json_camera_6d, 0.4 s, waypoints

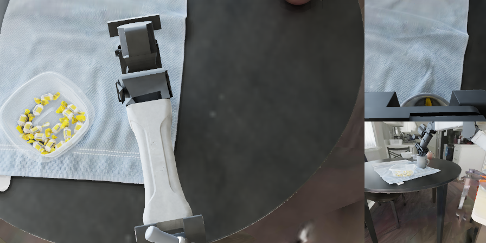R -78 -77 1011, -12 -28 95, 98 -17 7, 23. Camera 1003, 0 -36 -93
{"arm": {"position": [-0.078, -0.077, 1.011], "rotation": [-0.142, -0.944, -0.299, 0.983, -0.170, 0.070], "gripper": 0.023}}

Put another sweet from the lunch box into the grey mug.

{"arm": {"position": [-0.084, -0.088, 0.957], "rotation": [-0.125, -0.929, -0.349, 0.984, -0.160, 0.073], "gripper": 0.042}}
